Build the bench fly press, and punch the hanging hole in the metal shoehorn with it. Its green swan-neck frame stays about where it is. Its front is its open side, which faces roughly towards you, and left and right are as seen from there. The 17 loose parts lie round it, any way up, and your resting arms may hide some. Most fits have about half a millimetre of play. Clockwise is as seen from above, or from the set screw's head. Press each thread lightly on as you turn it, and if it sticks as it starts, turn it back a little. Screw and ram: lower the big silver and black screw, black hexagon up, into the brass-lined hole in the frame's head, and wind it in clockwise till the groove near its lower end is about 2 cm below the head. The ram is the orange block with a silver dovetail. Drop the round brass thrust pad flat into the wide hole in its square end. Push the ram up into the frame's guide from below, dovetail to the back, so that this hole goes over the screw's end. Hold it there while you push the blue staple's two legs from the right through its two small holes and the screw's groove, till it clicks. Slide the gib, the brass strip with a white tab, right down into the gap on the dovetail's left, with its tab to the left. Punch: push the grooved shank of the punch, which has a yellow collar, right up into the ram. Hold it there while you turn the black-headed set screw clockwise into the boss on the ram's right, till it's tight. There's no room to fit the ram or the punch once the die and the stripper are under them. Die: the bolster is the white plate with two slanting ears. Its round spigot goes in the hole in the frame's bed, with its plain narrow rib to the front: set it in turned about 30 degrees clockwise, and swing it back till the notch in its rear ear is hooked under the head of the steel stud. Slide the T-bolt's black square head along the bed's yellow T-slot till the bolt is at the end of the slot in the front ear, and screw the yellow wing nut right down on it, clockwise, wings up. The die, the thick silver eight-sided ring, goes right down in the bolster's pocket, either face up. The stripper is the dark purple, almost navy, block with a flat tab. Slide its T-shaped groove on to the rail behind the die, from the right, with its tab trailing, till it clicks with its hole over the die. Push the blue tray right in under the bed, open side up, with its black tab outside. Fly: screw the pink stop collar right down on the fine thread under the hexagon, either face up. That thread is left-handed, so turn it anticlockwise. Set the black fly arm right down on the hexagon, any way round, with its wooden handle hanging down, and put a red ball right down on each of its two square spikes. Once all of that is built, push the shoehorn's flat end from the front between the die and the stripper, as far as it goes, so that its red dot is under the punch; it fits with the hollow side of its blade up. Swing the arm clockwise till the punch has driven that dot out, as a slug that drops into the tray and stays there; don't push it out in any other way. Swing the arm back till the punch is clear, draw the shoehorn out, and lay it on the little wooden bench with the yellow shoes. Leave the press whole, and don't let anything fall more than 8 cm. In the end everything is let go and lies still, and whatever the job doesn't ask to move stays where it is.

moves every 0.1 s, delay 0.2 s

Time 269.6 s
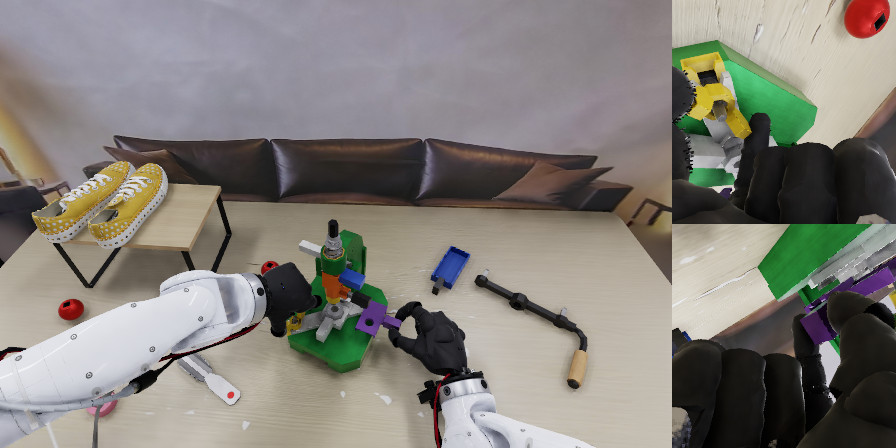C544 R524652344414526545453500411014e594596252 L475651350500600500563500578047e394588269

L500503502500515501490
L500505502500515501490
L500504502499515501490
L500502501499514501490
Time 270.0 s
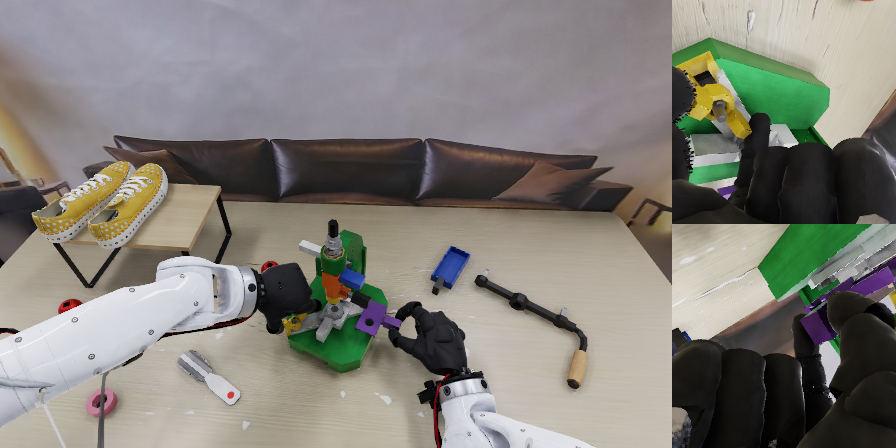C544 R524652344414526545453500411014e594596252 L475651351500600501579499562047e394585272

L500501501500514501490
L500500501500515501490
L500500500500500500490
L500500500500500500490
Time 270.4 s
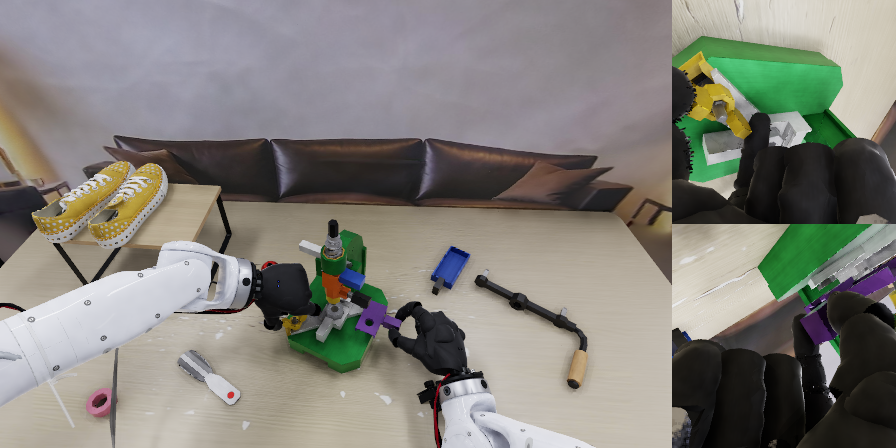C544 R524652344414526545453500411014e594596252 L476652351500600501590499543047e396582276

L500499499501504500490
hold
hold
hold
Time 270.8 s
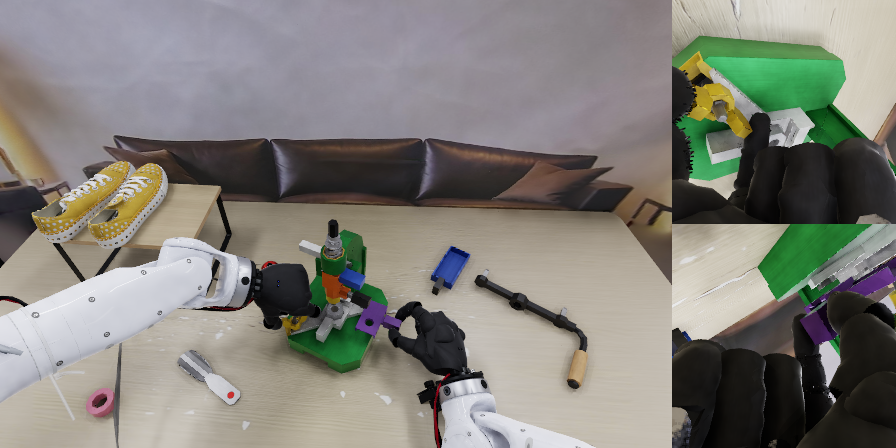C544 R524652344414526545453500411014e594596252 L476651351500600501591499541047e397582277

L500500499499500500519
L500500499499500500519
L499500499500500500516
hold
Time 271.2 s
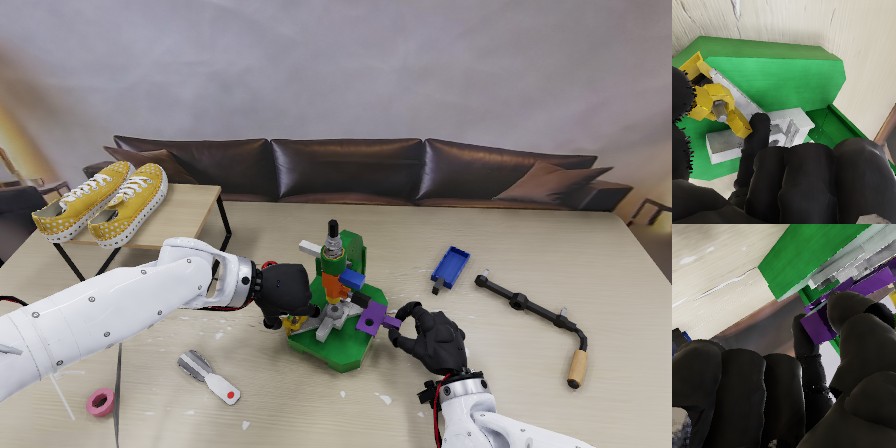C544 R524652344414526545453500411014e594596252 L476651351500600501591499541047e397582277

hold
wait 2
R494488503 L500489501
R488476506499500499490 L500479500
R487488508 L499477501499501496500
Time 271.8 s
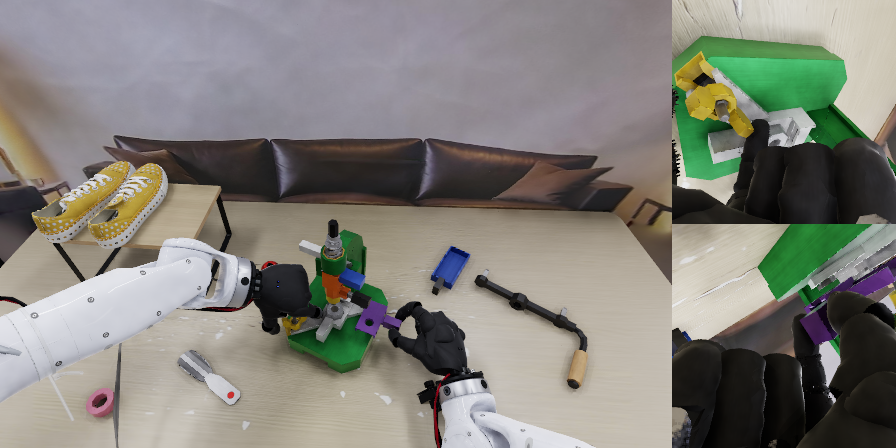C544 R524652344415526545453500412014e594596252 L476651351500600501591500541059e396581277

R489507507 L498482499497501494500
R491517504 L496488499497500495500
R495511502 L497492501499500497500
R498504501 L496496498496501493500
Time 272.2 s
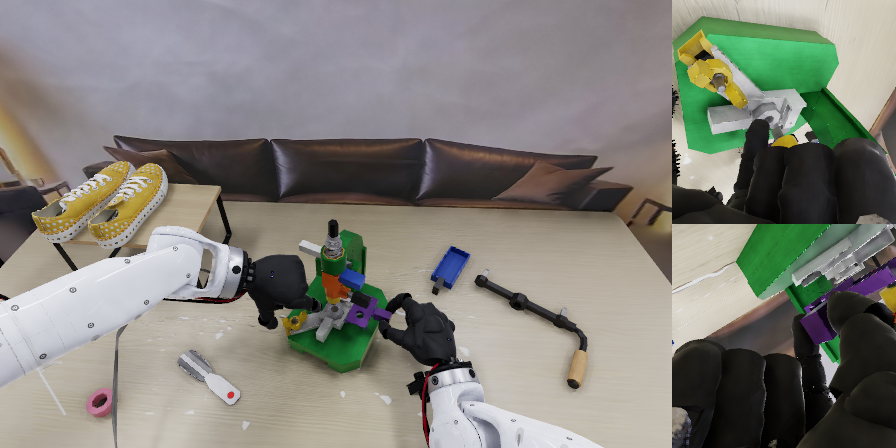C544 R520649346415527545453500412014e593596254 L476645350504600498592497540059e394580277

L494498494493502488500
L492501498495500492500
L493502498495500494500
L496500495495501491500
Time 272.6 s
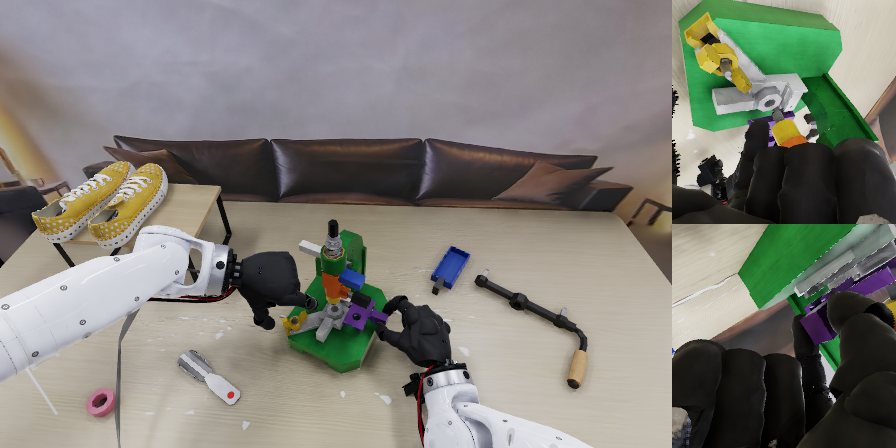C544 R518652347415527545453500412014e591598254 L474642348517598491592488538059e393579276

L495502496495501491500
L495503495494501492500
L496502495494501491500
L496502495494501491500
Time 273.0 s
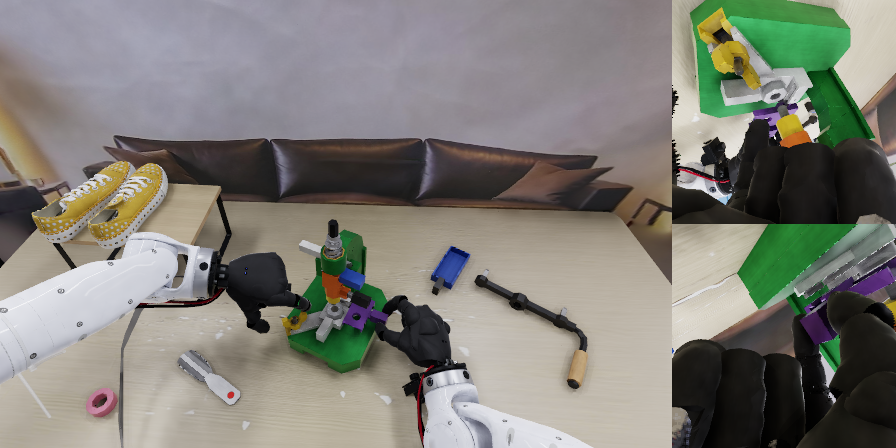C544 R518652347415527545453500412014e590598254 L472642346528595484590479538059e393580276

L497503497496500496500
L499502500e500496503
Le499496503
hold
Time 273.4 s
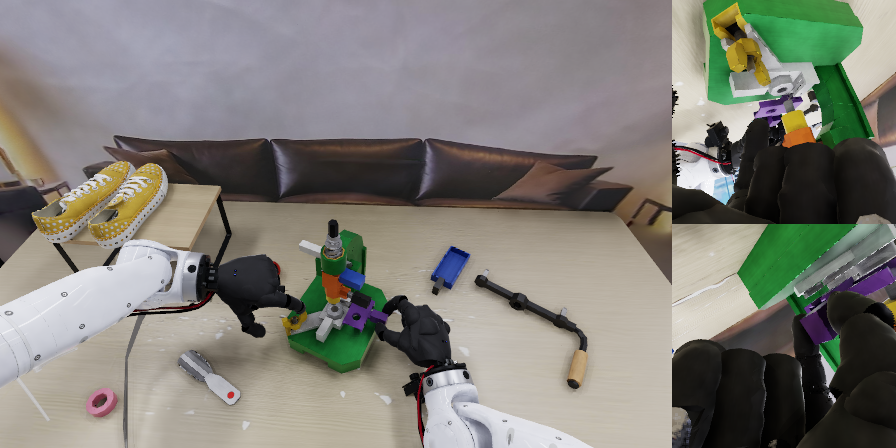C544 R518652347415527545453500412014e590598254 L471642344537590478588473539059e394581276

hold
hold
R498500502500501501490
R496500504500503501490
R496500504
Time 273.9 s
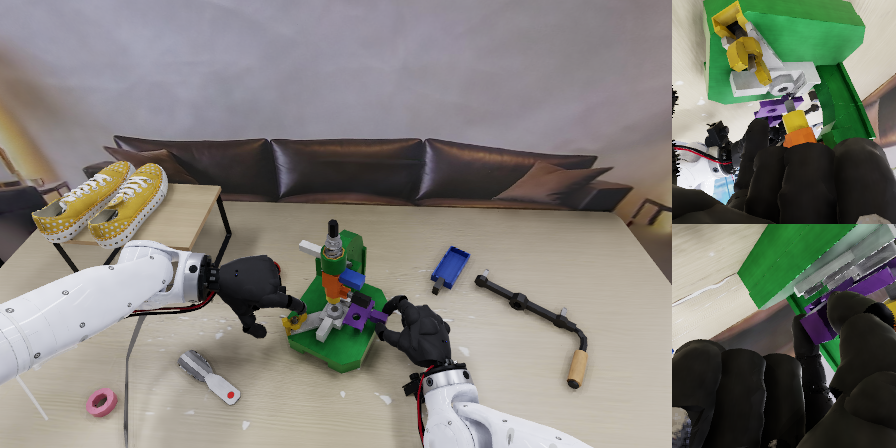C544 R518652347415527545453500411014e590598254 L471642344537590478588474539059e394580277

R498500503
R499501502
R498501502
R498501502
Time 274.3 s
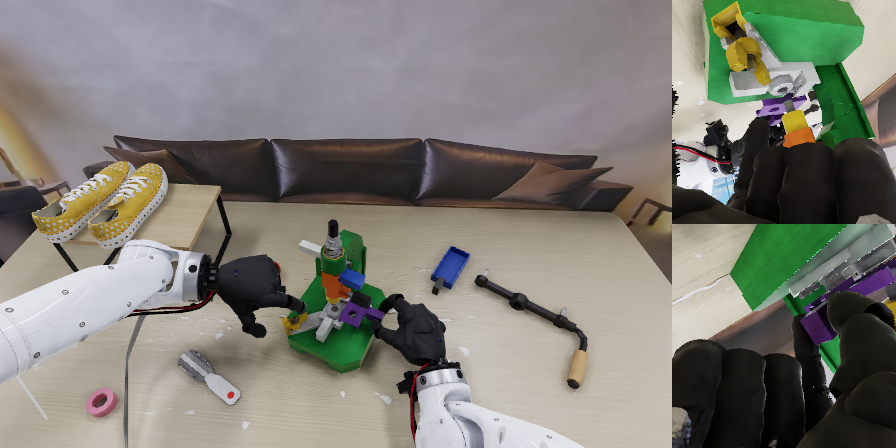C544 R517651348415526547452500412014e589599255 L471642345537590478588474539059e394580277

R498501503
R495501504
R494501504
R493501505
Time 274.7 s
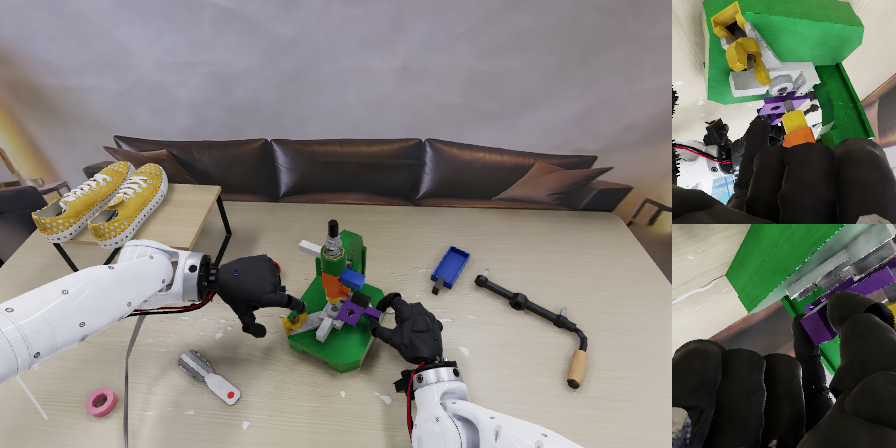C544 R515651349416526547451500413014e587600256 L471642345537590478588474539059e394580277

R492501505
R492501505
R493501505
R496501503
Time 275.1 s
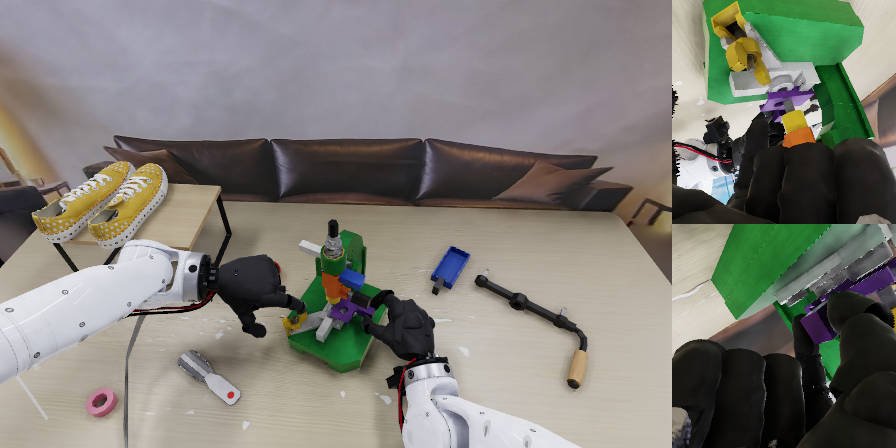C544 R512651350416526547451500413014e585601257 L471642345537590478588474539059e394580277

R496501503
R495501504
R495501503
R497501502
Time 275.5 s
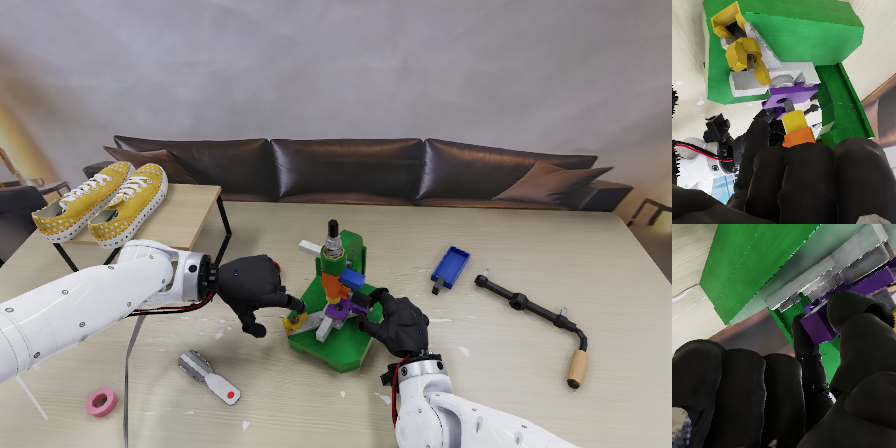C544 R509651352416526547451500413014e583601258 L471642345537590478588474539059e394580277

R498501502
R497501502
R497501502
R498501502
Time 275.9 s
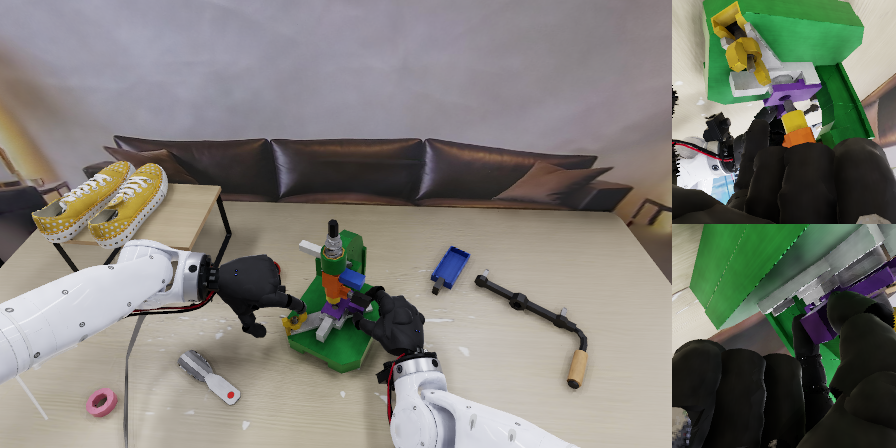C544 R508651352416526547451500413014e582602258 L471642345537590478588474539059e394580277

R500500500
hold
hold
hold
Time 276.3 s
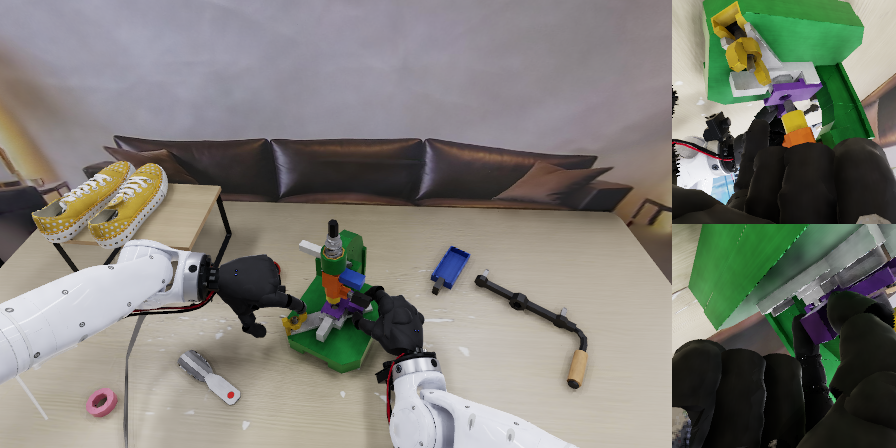C544 R508651353416526547451500413014e582602259 L471642345537590478588474539059e394580277

hold
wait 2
R500500500500500500519
R500500500500500500519
R500500500500500500512
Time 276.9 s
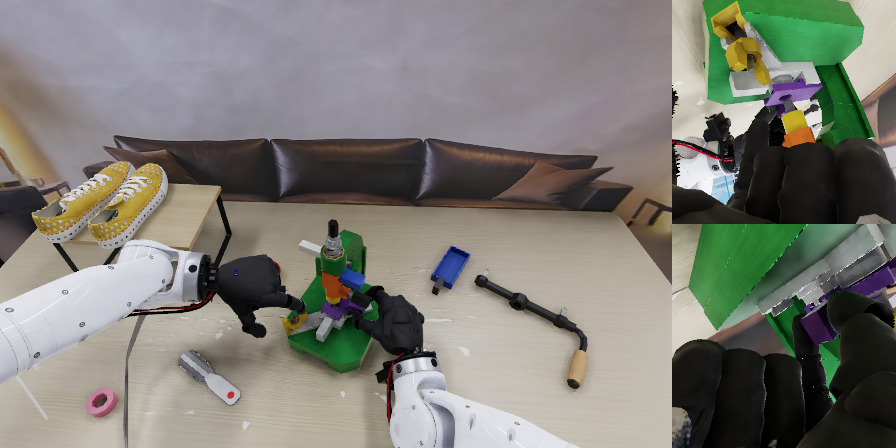C544 R508651353416526547451500413014e582602259 L471642345537590478588474539059e394580277

hold
hold
hold
hold
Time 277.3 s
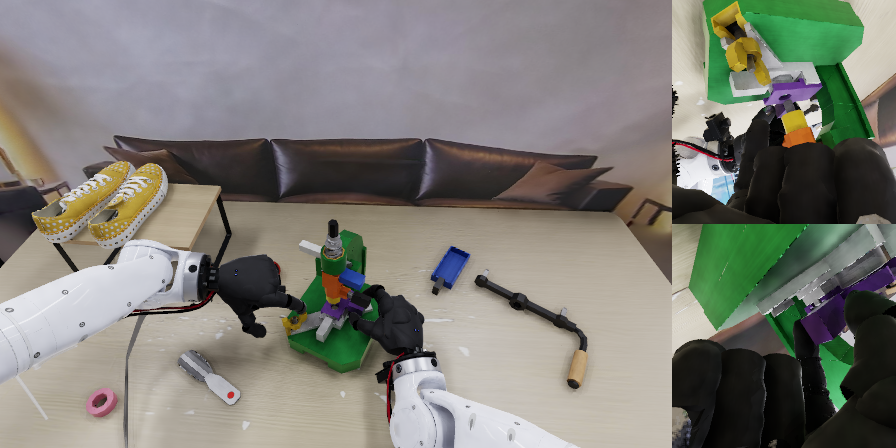C544 R508651353416526547451500413027e582602258 L471642345537590478588474539059e394579276

R507498496 L486502494505500503500
R514496492 L472504489509500505500
R518496491 L468506485509501506500
R517496494501498497500 L470505484509501506500
R518497496502496494500 L469504484510501506500
R518498498502496492500 L469505484509500506500
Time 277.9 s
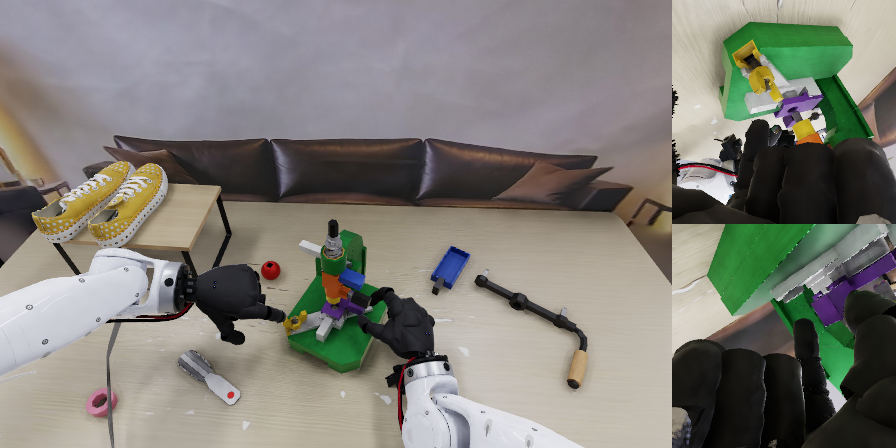C544 R512650350416526547451500413027e586600257 L462643342531594488590475536059e387577271

R514499501502494491500 L470505483509500506500
R510500504502493489500 L469505483510501507500
R509501506502494489500 L470505484509501507500
R509501506503494489500 L470505484509501506500
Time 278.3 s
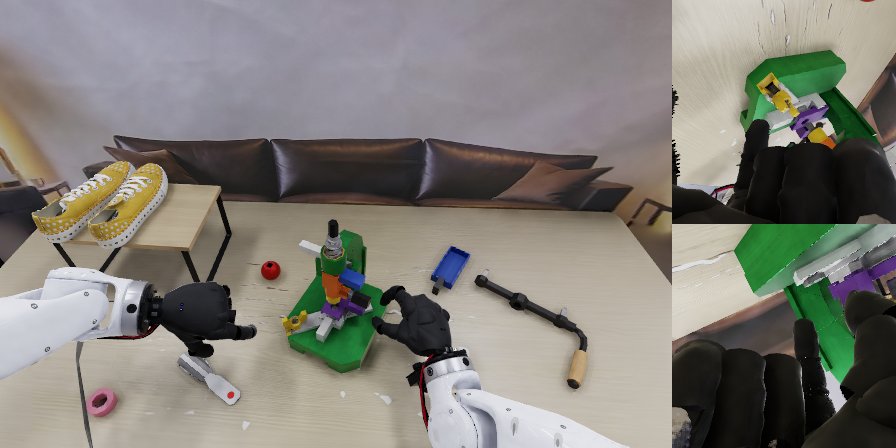C544 R518649349416534542458507410027e592596256 L449645337522597502592478532060e379572262

R511502506503493489500 L469505484509500506500
R512502507502493489500 L470505484508500506500
R511502507502494489500 L470505484509501506500
R510501507503494488500 L469506484510501507500
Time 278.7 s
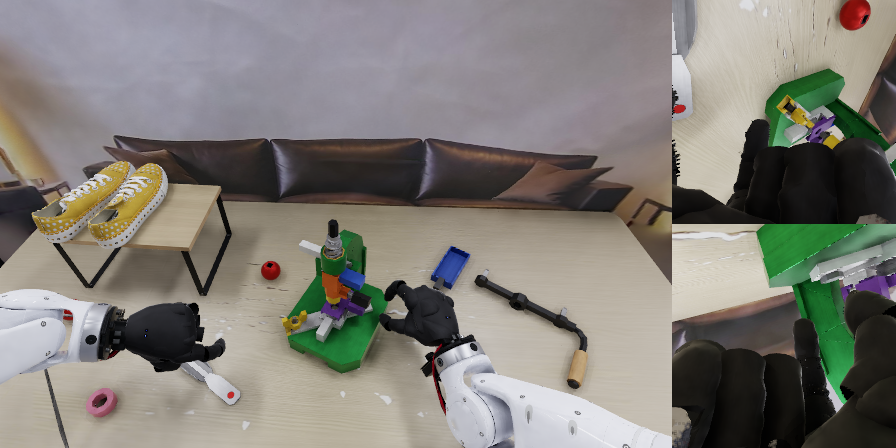C544 R522649352418547534470517406027e595591259 L434647331512598518594483529060e372565253

R510502506502493489500 L469506483509500507500
R511502507502493489500 L470506483508500506500
R512502507503494488500 L468506484509500506500
R511502507503494489500 L469506484509500506500
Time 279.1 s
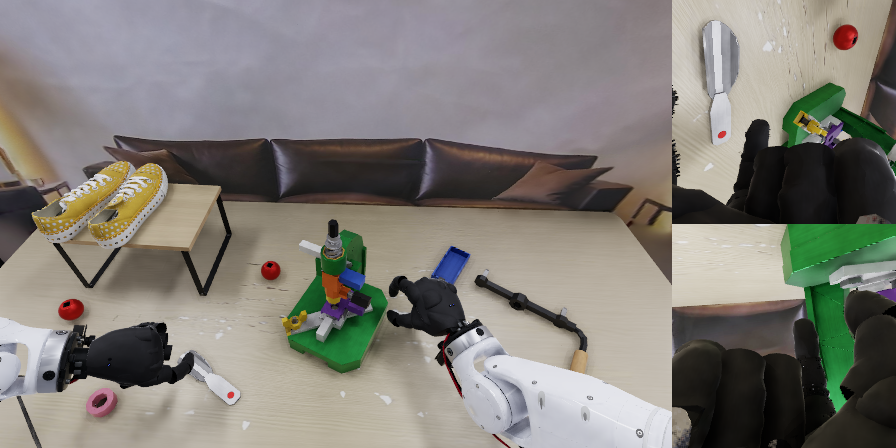C544 R525650354424558528483524404027e598587262 L421648326503594533596488526060e369558245

R511502507502494489500 L469506484508500507500
R511502507502493489500 L468507484509500507500
R511501507502494489500 L469506484509500506500
R512501507502494489505 L468507483508500506500
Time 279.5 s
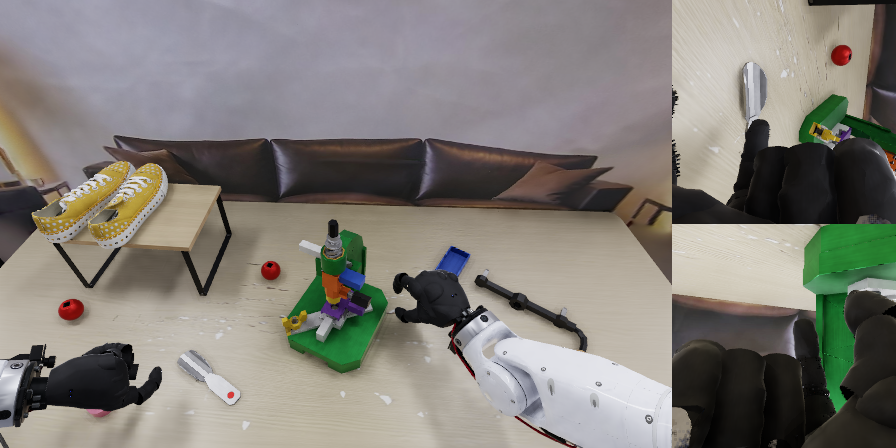C544 R528651357431569524496529404027e599584264 L408650320495589546597493524060e367553240

R511501506503493489505 L466507484509500507500
R511501507503494489500 L467507484509500507500
R512502508503493487500 L481505489504500504500
R514502509503491484500 L494504495
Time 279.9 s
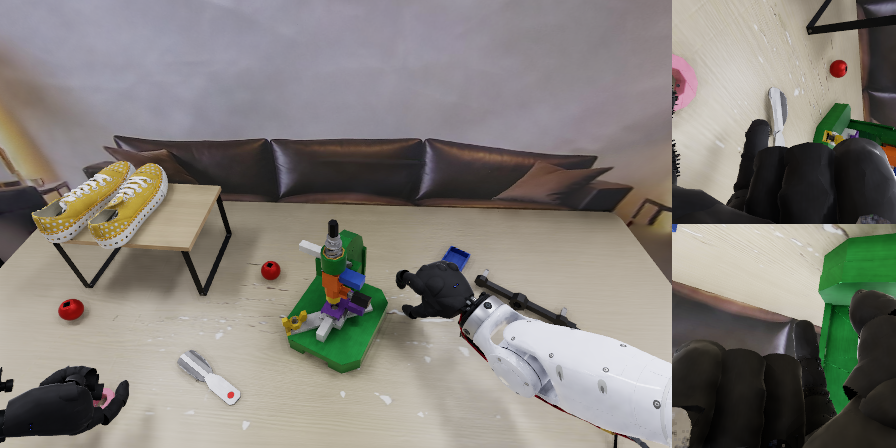C544 R531651359439577520509532406031e600580266 L397651316488581557597498523060e367549237

R516502510503491483500
R516501511504491484500
R516501511504490484500
R515501510503490484500
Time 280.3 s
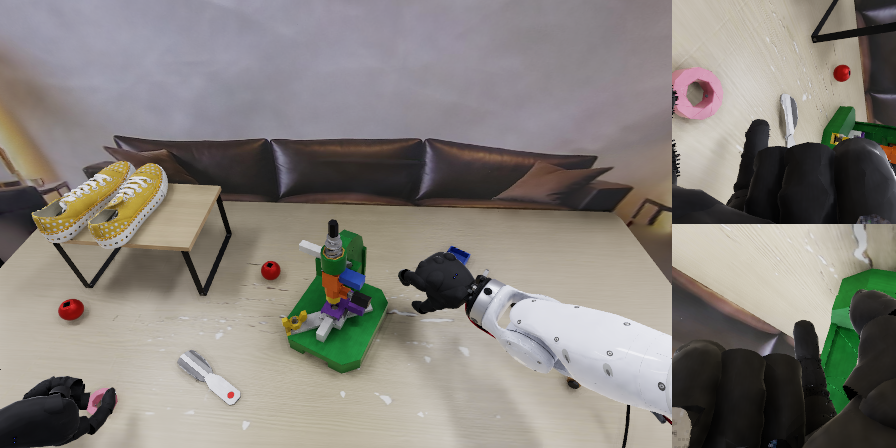C544 R536652362457588517530532410031e600576270 L392652313485578560597500523060e367548236

R514500511503491484500
R513501511504491484500
R513501510504490484500
R514502509503490483500
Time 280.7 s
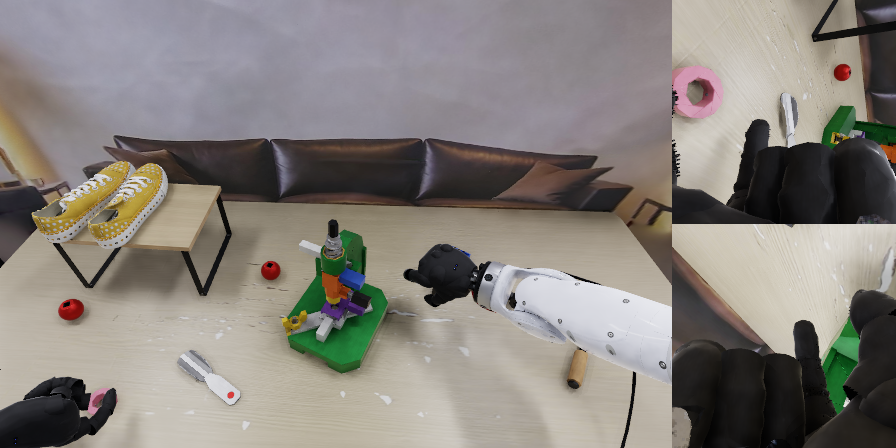C544 R542652366476596517550527418031e600572274 L392652313485578560597500523060e367549236

R514501510504491483500
R513500511504490484500
R512501509503491486500
R511500508503493488500
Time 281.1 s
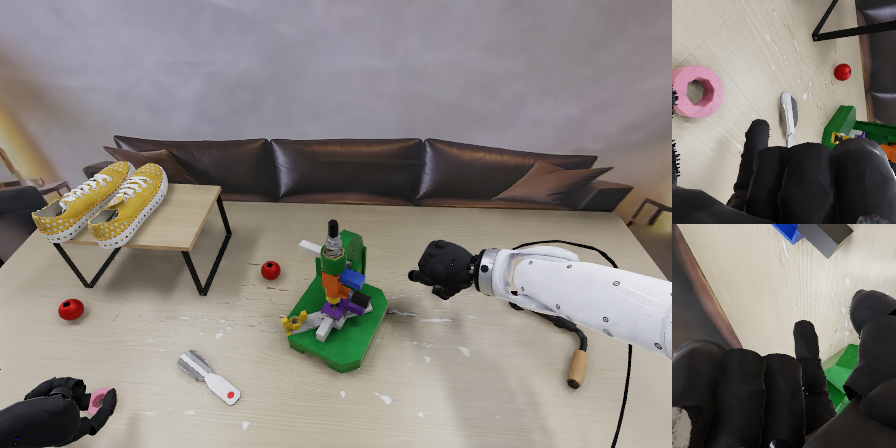C544 R546653369494598520565519426031e598568278 L392652313486579560597500523060e367549236

R509501506502494490500
R506501504501497494500
R505501503501497495500
R506502503501496493500
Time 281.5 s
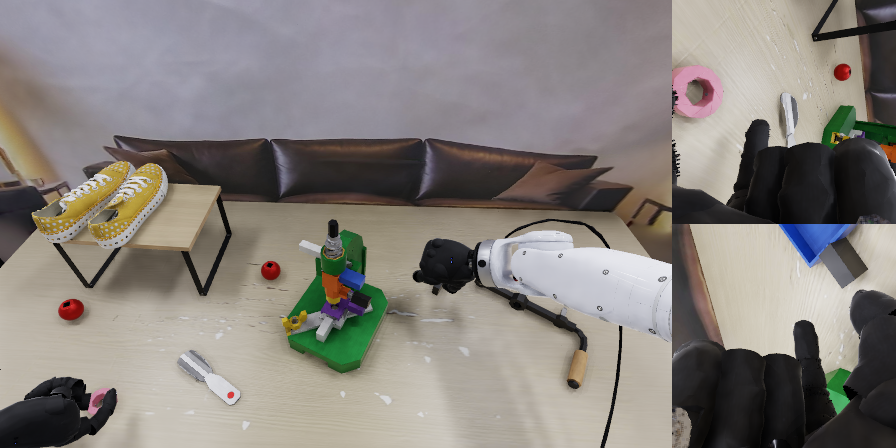C544 R550653373510597524576509435031e596566281 L392652313486579560597500523060e367549236

R507501504501495492500
R507501504501495492500
R505501503501497495500
R503500501
